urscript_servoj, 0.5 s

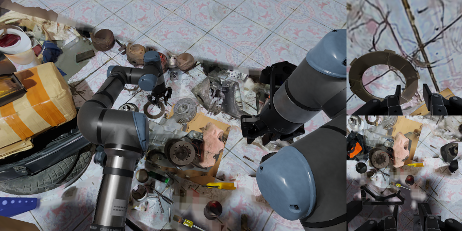R joints -57 -67 -96 -104 95 33, 330 -214 672, 0 10 -100, 0 -100 -10, 35. L joints -93 -171 -39 -75 81 -32, 780 81 23, -25 -14 -96, 50 -87 0, 38. Camera 74 -32 1254, 46 3 -89, 7 -100 0
servoj([-0.9897, -1.1652, -1.6791, -1.8126, 1.6577, 0.5762]) # right
rq_move(154) # right
servoj([-1.6250, -2.9764, -0.6826, -1.3044, 1.4127, -0.5645]) # left
rq_move(144) # left

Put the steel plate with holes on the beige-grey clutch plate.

rq_move(153) # right
servoj([-1.6250, -2.9586, -0.6955, -1.3086, 1.4127, -0.5645]) # left
rq_move(145) # left
